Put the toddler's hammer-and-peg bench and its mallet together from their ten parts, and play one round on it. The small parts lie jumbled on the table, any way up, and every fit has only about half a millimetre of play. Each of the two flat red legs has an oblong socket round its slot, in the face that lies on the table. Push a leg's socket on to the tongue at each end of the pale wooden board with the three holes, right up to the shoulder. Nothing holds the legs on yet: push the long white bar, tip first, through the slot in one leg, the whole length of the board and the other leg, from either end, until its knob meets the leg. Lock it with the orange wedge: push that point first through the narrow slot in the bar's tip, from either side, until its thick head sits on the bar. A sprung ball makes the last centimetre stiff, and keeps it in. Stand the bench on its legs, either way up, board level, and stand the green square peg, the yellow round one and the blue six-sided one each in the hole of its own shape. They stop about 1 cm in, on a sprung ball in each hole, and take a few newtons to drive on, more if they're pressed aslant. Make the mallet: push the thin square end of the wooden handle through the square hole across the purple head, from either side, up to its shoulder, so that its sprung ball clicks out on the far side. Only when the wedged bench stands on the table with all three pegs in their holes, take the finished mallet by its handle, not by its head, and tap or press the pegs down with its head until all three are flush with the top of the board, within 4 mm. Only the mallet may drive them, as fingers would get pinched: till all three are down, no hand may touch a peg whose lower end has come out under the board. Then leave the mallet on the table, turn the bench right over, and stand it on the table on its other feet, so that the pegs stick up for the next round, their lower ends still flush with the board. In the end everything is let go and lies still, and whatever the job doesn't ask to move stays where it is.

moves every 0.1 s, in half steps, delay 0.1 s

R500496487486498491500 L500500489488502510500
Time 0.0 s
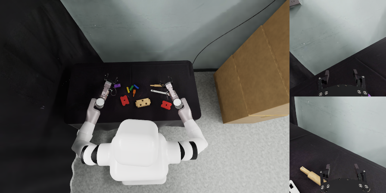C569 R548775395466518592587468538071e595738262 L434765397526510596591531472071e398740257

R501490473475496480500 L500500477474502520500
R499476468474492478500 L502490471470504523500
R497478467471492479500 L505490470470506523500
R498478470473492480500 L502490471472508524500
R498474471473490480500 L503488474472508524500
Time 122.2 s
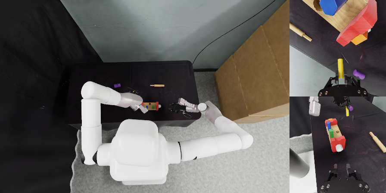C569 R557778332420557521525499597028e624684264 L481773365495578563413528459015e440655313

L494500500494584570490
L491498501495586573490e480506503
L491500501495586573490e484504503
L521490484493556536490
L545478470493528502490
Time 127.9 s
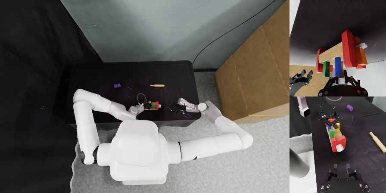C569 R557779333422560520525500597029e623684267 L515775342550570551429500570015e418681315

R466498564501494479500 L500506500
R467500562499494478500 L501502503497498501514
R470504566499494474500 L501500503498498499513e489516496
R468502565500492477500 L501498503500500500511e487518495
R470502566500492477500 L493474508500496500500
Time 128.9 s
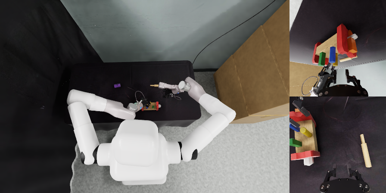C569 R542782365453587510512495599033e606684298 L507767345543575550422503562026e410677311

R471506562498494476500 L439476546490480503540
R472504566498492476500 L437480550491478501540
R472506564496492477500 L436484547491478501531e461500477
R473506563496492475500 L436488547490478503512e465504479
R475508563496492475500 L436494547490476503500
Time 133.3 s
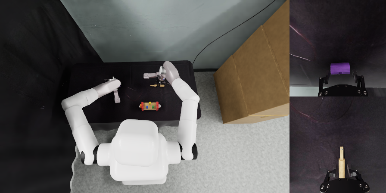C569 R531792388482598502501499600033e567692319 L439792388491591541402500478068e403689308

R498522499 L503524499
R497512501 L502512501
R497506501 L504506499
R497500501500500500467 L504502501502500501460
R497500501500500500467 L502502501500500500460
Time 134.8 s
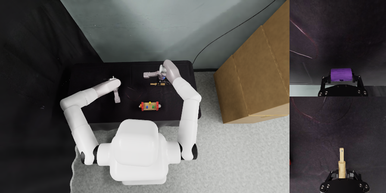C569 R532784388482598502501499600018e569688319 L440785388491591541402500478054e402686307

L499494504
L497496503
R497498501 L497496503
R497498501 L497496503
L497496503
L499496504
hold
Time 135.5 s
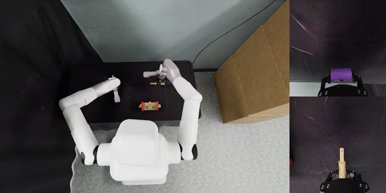C569 R531784388482598501501499600018e571687319 L440785388491591541402500478054e401685306

hold
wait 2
R480488480500496513490 L518486485509502488490
R459478460502492524490 L535474468515502476490
R468480465503492520490 L528480470512502479490
R464482464503492520490 L530480470512502479490
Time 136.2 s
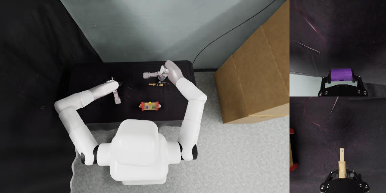C569 R526781383471596502497497600018e578685317 L444781384501588547403512480054e395684302

R454476456503490527490 L539472467516500474490
R467482462501492520490 L530480470512500479490
R467482462503494520490 L531482469510502478490
R454476456505492527490 L537476462514502473490
R467484462503494520490 L529482468510502478490
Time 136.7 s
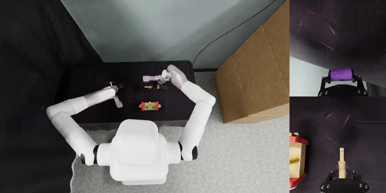C569 R516775373451587503492492599018e588685312 L453774377520579559408535484054e386685294

R467484461503492520490 L529484466508502477490
R456478452506490525490 L538476467512502472490
R467486461503494520490 L529484468510502478490
R466484460503494520490 L529484468510504478490
R456478456506494525490 L536476464512504472490
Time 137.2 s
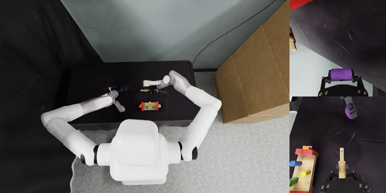C569 R507770364436576503488485598018e595686307 L461768371536566565417555491054e380687285

R466484460503494520490 L527484467506502479490
R463484467501496509490 L530484464506504477490
R450476473502498505490 L541470462513504469490
R461480479e498510499 L542474454512506466490
R486494491e501512498 L536482460508506471490
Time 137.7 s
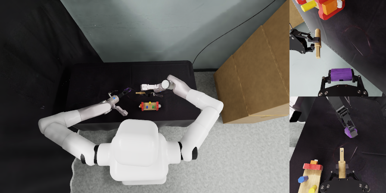C569 R496765357428569504487481597018e598688305 L471761362554547569433575501054e376690279

R501504496 L526488469506504479490
R501504498 L516494480502502488490
L512494483502502490490
L514490484504502489490
L514492484502502488490
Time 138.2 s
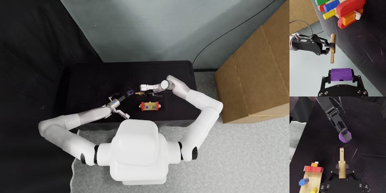C569 R497765357428569503487482597018e598689305 L476758357562537570444583506054e375693276

L514494486502502490490
L510494489503502492490
L510494489503502492490
L510494489503502492490
L510496489501502492490e499514491
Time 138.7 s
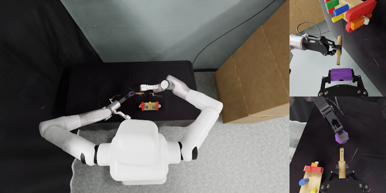C569 R496765357428569503487482597018e598689305 L479756354566530569450586510054e375694276

L505498491e499512491
L502502494
hold
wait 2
R493496495498502499490
R488492493
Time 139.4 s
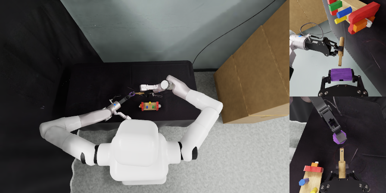C569 R496766356428570503487482598018e598689305 L479755354567529569452587510054e375695275

R483490494
R488492498
R491494497
R492492499
R494494498
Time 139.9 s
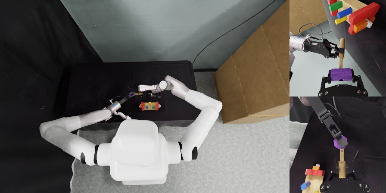C569 R494764355428570503487483598018e598689306 L479755353567529569452587510054e375696275

R497496497
R495498496
R496500494
R493500495
R493502495
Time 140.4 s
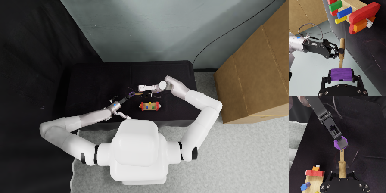C569 R494764355428570504488482598018e597688306 L479755354567529569452587510054e375696275

R492496497504496495490
R494492500508492490490
R493484502511488483490
R490478503513488481490
R487482500506490489490
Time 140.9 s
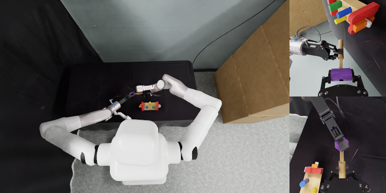C569 R494763356437578505480478595018e596686307 L479755354566529569452587509054e375696275

R485486495499492497490
R483490494503498503490
R490494498509504503490
R492494497503502503490
R492494497497498501490
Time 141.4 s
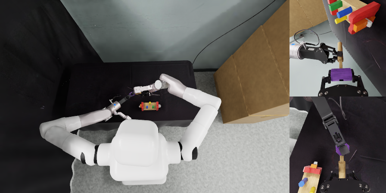C569 R492762356437578506478475594018e594684309 L479755354567529569452587510054e375696275

R494494500
R494494500
R494494500
R494494500
R496496501
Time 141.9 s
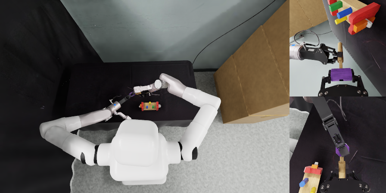C569 R491762355437578504477476595018e594683309 L479755353567529569452587510054e375696275

R497496501
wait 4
R492494497499502497490
R488490493499502496490
R482486491
R483490494
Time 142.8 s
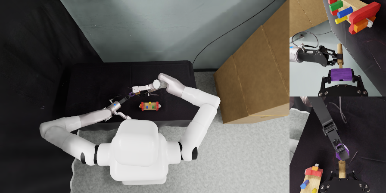C569 R489760354439579505478477595018e593683310 L480755353567528569453587510054e375696275

R491496497
R491496497
R491494497
R489494496
R485492495
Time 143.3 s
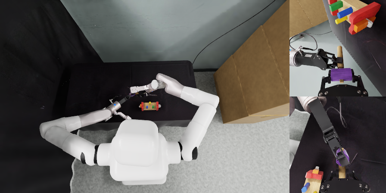C569 R487759354439579505478477595018e591682310 L479755354567529569452587510054e375696275

R483490494
R486490493
R488492493
R489494494
R489494494
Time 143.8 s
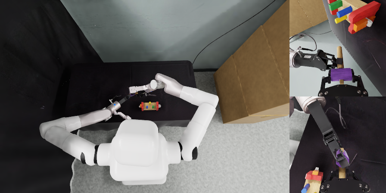C569 R486758354440580506479477595018e591682311 L479755354566528569452587510054e375696275

R491494495
R491494495
R491494495
R491494495
R491494495
R491494495
R491494495
R491494495
R491494495
R491494495
R491494495
R497496497
R503500499
L501500498500500500516
L501502498500500500516
L501502498500500500514
R505506498
R505506498
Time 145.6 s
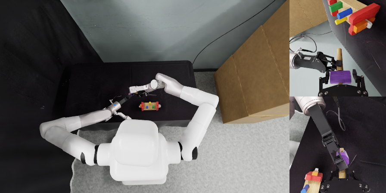C569 R485757353438578505478476595018e591682311 L480755353567529569452587510068e374695273

R504504499
R504504499
R504504501 L484492486
L469486469
L460486462
L462484463
R511500498505488491490 L478490479
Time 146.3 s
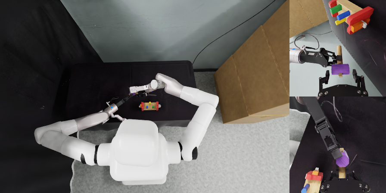C569 R486758353439579505478477595018e591681311 L473753347567528569452587510068e372693267

R521500495512476485490 L492496493
R522496497515472482490
R525498496513472481490
R525498496511470483490
R524498498510470484490
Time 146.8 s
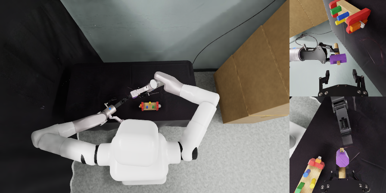C569 R493759351451587500452473583018e589676312 L472752346566528569452587510068e371692264

R524498498510470484490
R525498496510468484490
R524498498510468484490
R524498498508468484490
R525498496505468485490
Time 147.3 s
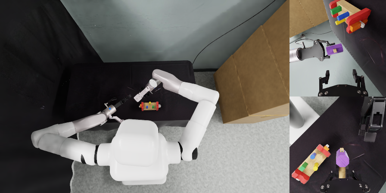C569 R499759350465594494426476563018e586671313 L472752346567528569452587510068e371691264

R524498498505468485490e488492504
R526498499505468485490
R520496497504468489490
R522498497502468488490
R525500496503468486490
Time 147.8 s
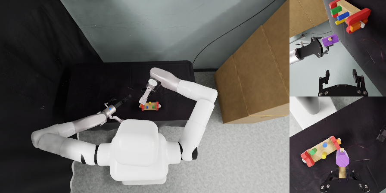C569 R506759349480597489409485538018e582668314 L472752346567528569452587510068e371691264

R525498496503466486490e475472506
R525498496500466487490e471468504
R526498499498466487490
R526498499498466487490
R513498500500482494490
